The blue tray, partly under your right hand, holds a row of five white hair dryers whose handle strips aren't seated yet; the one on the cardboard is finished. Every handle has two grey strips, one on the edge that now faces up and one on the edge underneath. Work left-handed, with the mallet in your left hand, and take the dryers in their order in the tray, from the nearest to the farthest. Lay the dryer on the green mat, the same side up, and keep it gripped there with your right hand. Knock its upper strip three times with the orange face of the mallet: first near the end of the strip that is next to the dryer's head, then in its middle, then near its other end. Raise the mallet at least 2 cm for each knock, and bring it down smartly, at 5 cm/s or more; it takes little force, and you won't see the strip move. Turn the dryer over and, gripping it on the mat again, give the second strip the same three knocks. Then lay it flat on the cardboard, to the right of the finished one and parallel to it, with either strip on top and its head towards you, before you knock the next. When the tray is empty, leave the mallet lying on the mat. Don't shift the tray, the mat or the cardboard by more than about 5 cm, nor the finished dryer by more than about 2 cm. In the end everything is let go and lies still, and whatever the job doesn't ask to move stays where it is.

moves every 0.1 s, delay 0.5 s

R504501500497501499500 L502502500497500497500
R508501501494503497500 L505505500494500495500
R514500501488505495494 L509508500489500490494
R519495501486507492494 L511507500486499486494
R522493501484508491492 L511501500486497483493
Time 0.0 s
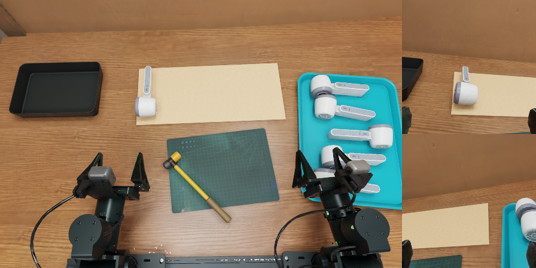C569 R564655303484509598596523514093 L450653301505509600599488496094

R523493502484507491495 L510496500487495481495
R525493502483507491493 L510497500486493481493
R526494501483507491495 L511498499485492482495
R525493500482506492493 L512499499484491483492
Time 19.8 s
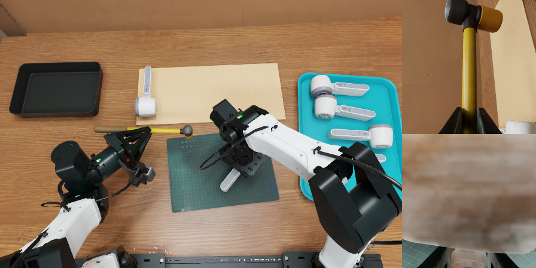C569 R524695302502599488577490436058 L465660318571516569499598478013

hold
hold
R504499504496500503500 L507503498500503501490
R507498509492501506500 L515505495500506501490
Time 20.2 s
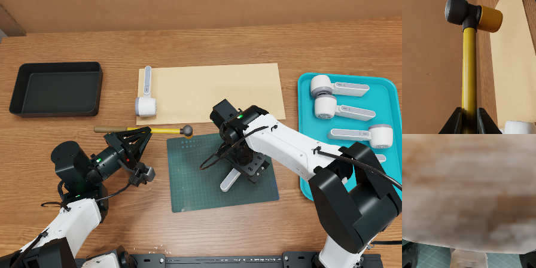C569 R524695302502599488577490436082 L465660318571516569499598478013

R511497514487501511500 L527509490500510501490
R515497514483500513500 L536511485501514501490
R514497514482498516500 L540513483501515501490
R511496514482497518500 L540513483501516501490
R504497508488496515500 L528509488501511501490
R502497507490496514500 L525507489501510501490
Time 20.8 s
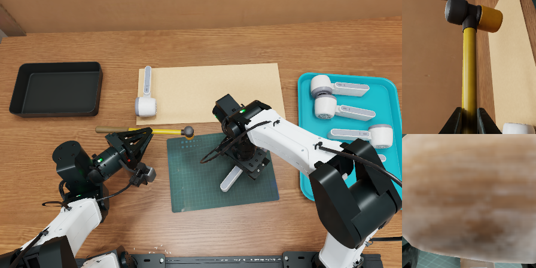C569 R525694306498598483575490434082 L468661317573517566499597477013

R502495504490497513500 L524506489502510500490
R503497506491498512500 L525508489501510500490
R504498504493499510500 L519507491499508500490
R501499501496498507500 L516505492499507500490
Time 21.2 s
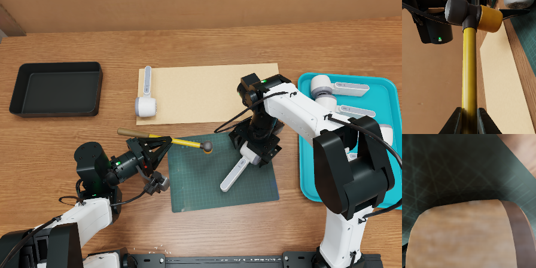C569 R532694312484593466574488434082 L480666312582517555495597477013

R498498498497498505500 L515503493500506500490
R499498497498498503500 L515503493501506500490
R500499496498499502500 L513502494501505500490
R500500496 L511503494500505500490
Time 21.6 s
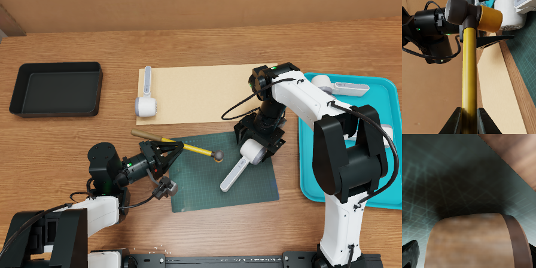C569 R533693315476587458576489435082 L487668310587517547493597479013

R500500496 L511503494499504500490
R501500497 L512503495500505500490
R501501498 L510502495500504500490
R501501498 L507502497
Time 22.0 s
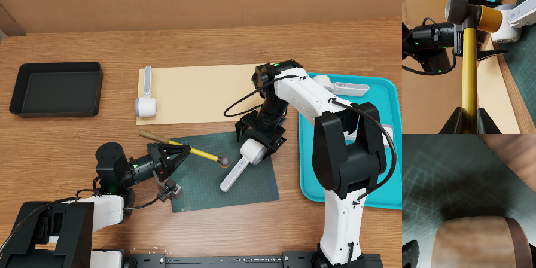C569 R532692315474586457577491437082 L490669308589516543492598480013

R501501498 L505499498
R501501498 L504500499
R501501498 L504499499
R501501498 L504499499
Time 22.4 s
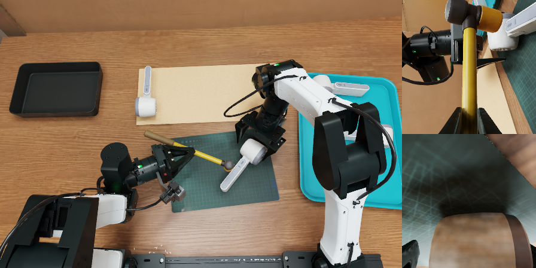C569 R532692315473586456577492437082 L493670307590516540491597479013

R501501498 L503499499
hold
hold
hold
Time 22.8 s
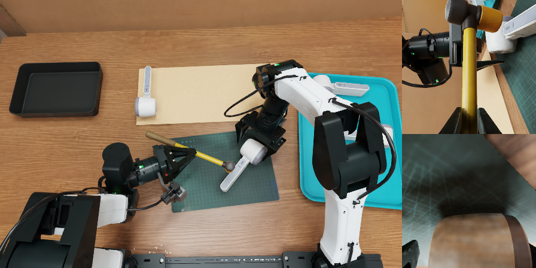C569 R532692315473586456577491437082 L493670307591516539491597480013

hold
hold
R500500501500500500460
R500500501500500500460
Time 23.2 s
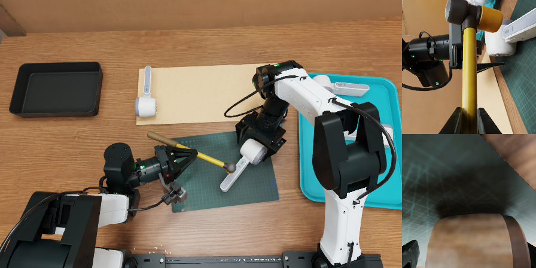C569 R532692314474585455577491437082 L494670306591516538491597480013

R500500501500500500460
R500500501500500500460
R500500501500500500460
R500500501500500500460
hold
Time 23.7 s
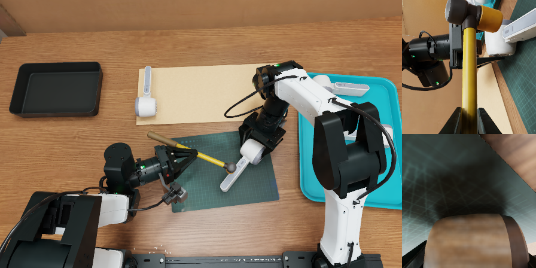C569 R533692314474585455577491437051 L494670306591517538491597480013

hold
hold
hold
L505498506
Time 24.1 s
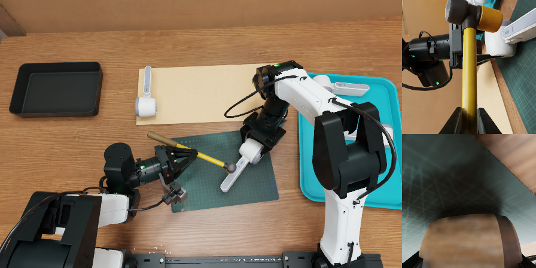C569 R533692314473585455577491437051 L494670306591517538491597480013

R500501500 L510497511
L516496518499499499490
L518496524
L516498523497498499490
L512498521497497499490
L506514513493497501490
L502530506488498502490
L500527503490498502490
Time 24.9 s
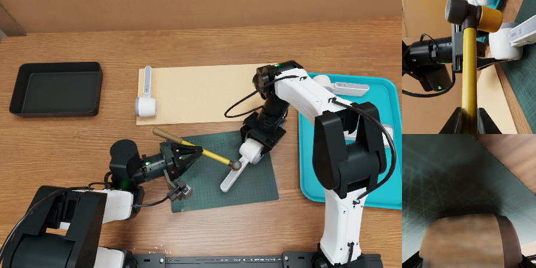C569 R533692314473585455577491437051 L499669309592516537491598480013

L499530500490499502490
L499532498489500503490
L499528498490500502490
L500500503501500500490
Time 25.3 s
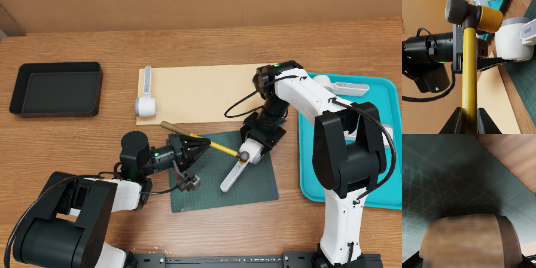C569 R533692314473585455577491437051 L502673313591519537491596473013

L500483505507499500490
L500482505508499500490
L492473496512499500490
L485471486514500499490
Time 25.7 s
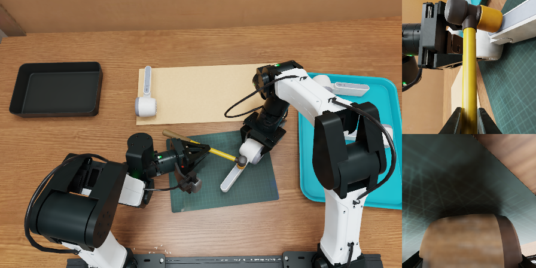C569 R533692314473585455577491437051 L502680313591524535490592463013

L482473480514501500490
L485500481504501501490
L491524483494502502490
L494531485490502502490
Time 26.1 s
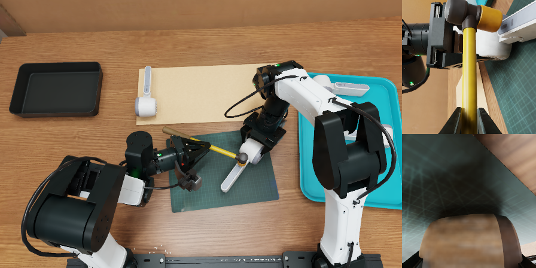C569 R533692314473585455577491437051 L502676314591521537491594468013

L495536486487502502490
L496539485485502502490
L497534486487502501490
L497505492498502500490
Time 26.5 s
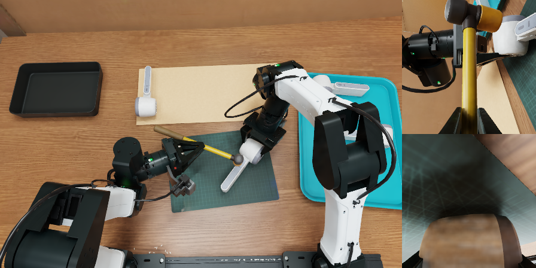C569 R533692314473585455577491437051 L498671310590518539491597476013

L498485496507502500490
L498481497509502500490
L494478492511501499490
L489481486511501500490
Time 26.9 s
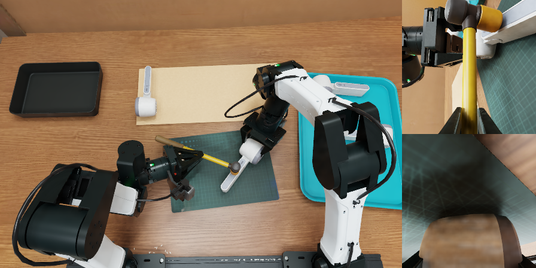C569 R533692314473585455577491437051 L497681308590524536490593464013

L485480482512501500490
L484478481514502500490
L488502480502503500490
L493525480491504501490
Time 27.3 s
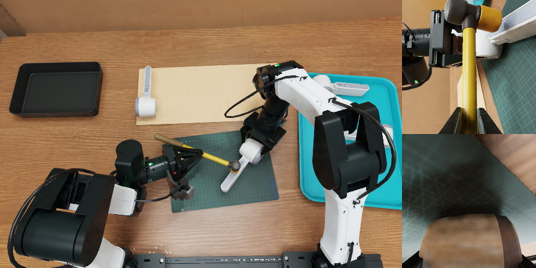C569 R533692314473585455577491437051 L497676308590521538490595471013

L496534482486503501490
L497538481483503501490
L498541481481502500490
L499535482484502500490
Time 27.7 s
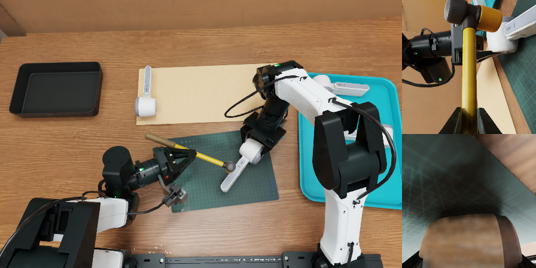C569 R533692314473585455577491437051 L492669305590515542491598483013

L499512488495502499490
L499497492502502500490
L499489494507502500490
L499480497511502500490
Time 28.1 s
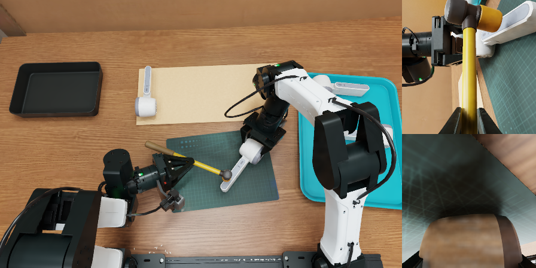C569 R533692314473585455577490437051 L491680301590524537489593466013

L499470498515501500490
L499463497519501500490
L499471496515501500490
R500494502502499500490 L496478500511498500490
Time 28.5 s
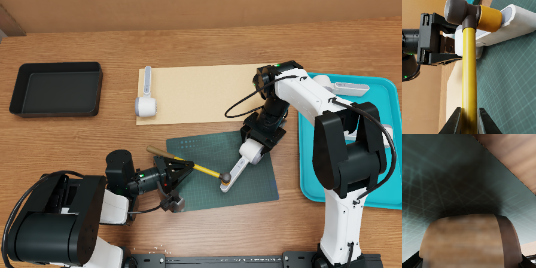C569 R533692314473585455577490437051 L491680301590523537490593466013

R499487504505499501490 L493479505509496500490
R498474508510499503490 L484485516504488499490
R497460511514500504490 L477492528499481499490
R497448511521498501490 L471500537493476498490
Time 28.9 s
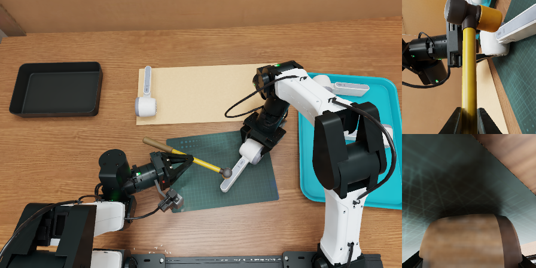C569 R533692314473585455577491437051 L491668303590515541490598486013

R496441510526496497490 L469502543491474498490
R497454507520497497490 L476500535494480498490
R496457504520496495490 L475500536494479498490
R499459503521496493490 L472501538493478498490
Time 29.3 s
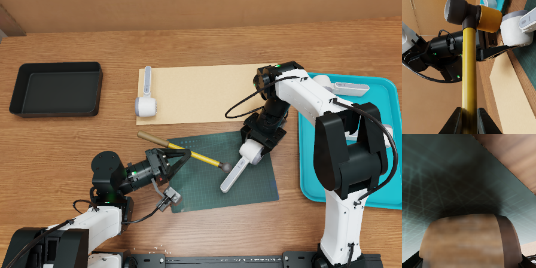C569 R533691314473586457577492437051 L489663306587511548491599492013

R499464503518497494490 L476500532495482499490
R499462504521497494490 L477500530495483499490
R499465504523497493490 L478501527495484499490
R500464502526496491490 L482500522496487499490
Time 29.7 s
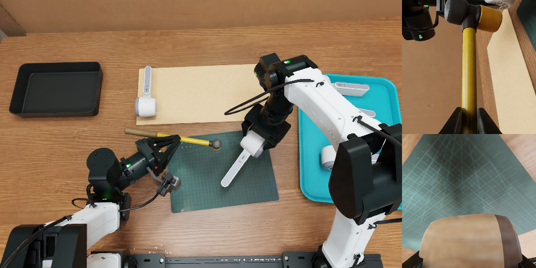C569 R532678315476593473579502438051 L482663315576514563495598483013

R500462502528496491490 L486499516498491500490
R502463503528496490490 L490500510499494500490
R503466503528497489490 L492499508500496500490
R504469503528497489490 L493499507500497500490
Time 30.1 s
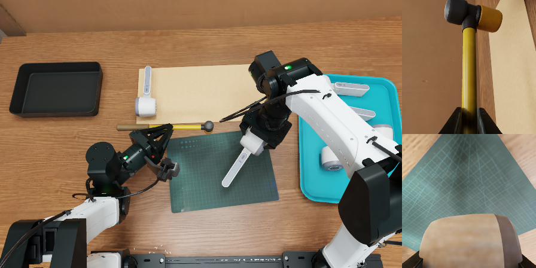C569 R531672315484598489582506443051 L477664323565517574499597477013

R505469503528497489490 L494498506
R506470504529497489490 L495498505
R505471505529497489490 L497499504
R506473504529498489490 L499500502
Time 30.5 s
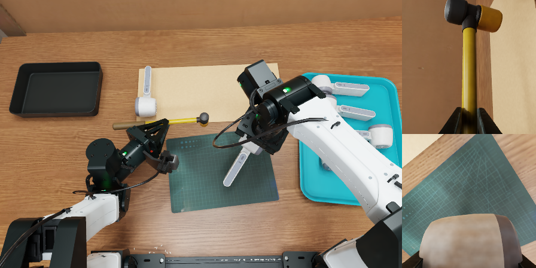C569 R529665314493599513586512451051 L475664325561519577501597475013

R506474504529498489490
R507475504530498489490
R507476505530498489490
R508477504530498488490
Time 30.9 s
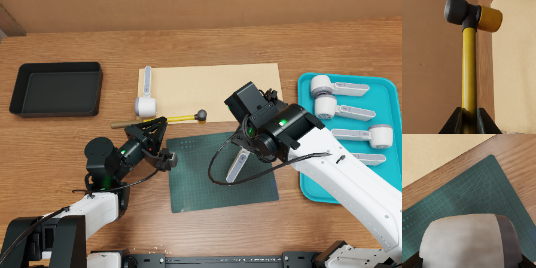C569 R528662313501593537591515460051 L474664327560519578502597476013

R508478504530498488490
R508479503529498487490
R509479502529498486490
R508480502529498486490
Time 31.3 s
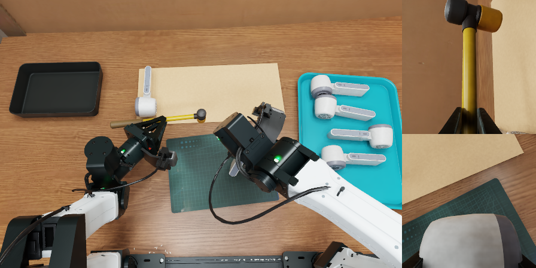C569 R527661312507580560594516469051 L474664327559519578502597476013

R509480501529498485490
R509482500528499484490
R510485498527499483490
R510490497525500481490
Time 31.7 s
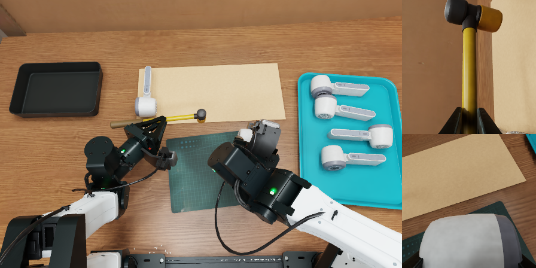C569 R527662312509560579596515478051 L474664327559519578502597475013

R510499496521501477490
R509503496512502477490
R507505497504503478490
R503500499503502486490
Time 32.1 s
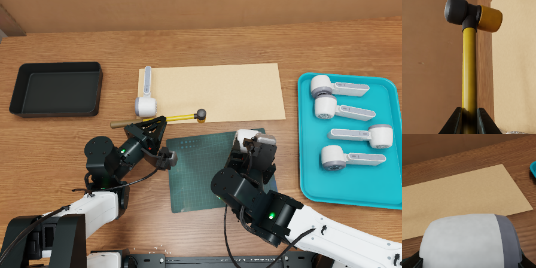C569 R526661313506532595597519488051 L474664327559519578502597475013

R499498500504501493490
R499500500503501494490
R498501500502501495490
R497500501503501496490
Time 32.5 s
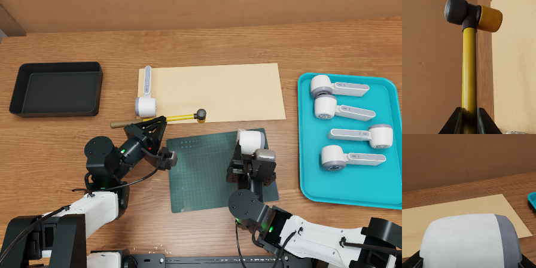C569 R528664312509513599599506490051 L474664327559519578502597475013

R497497501502501497490
R497497501501501497490
R497496501
R497496501
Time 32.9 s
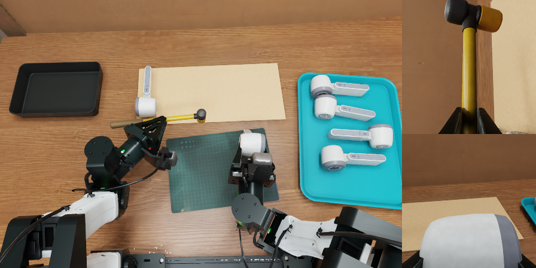C569 R529666311509510599600502490051 L474664327559519578502597475013

R497496501
R497496501
R498496501
R498496501
